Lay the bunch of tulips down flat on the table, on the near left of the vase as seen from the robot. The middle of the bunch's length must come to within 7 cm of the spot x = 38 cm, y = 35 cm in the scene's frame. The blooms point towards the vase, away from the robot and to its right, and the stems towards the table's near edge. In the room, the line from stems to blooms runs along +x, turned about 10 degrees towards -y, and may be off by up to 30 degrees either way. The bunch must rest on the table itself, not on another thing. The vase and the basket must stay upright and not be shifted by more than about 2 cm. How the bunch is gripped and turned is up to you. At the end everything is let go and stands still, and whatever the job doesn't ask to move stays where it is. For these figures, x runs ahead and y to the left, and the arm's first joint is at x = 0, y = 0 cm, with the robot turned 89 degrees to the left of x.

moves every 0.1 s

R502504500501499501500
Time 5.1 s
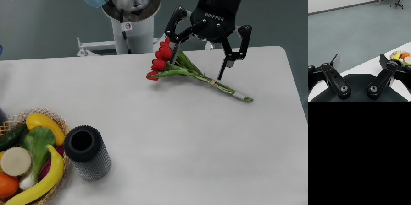C562 R516633337467546418592498462088

R508517502505495503500
R518536505511490507500
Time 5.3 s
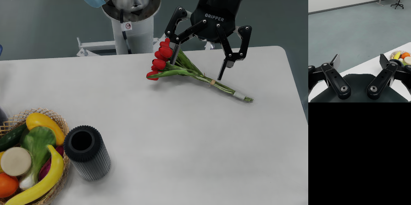C562 R517634337468547418593499463088

R529560510519483511500
R539584517526476515500
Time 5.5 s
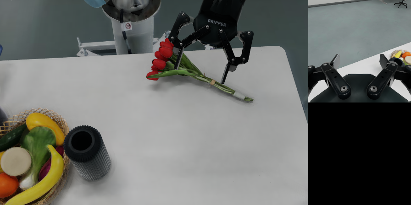C562 R520640338471551419595505468088

R547606527533469518500
R551624538538463521500
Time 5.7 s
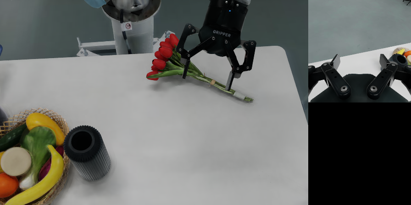C562 R525652340476559423597515481088

R540600534531470517500
R541608544533466517500
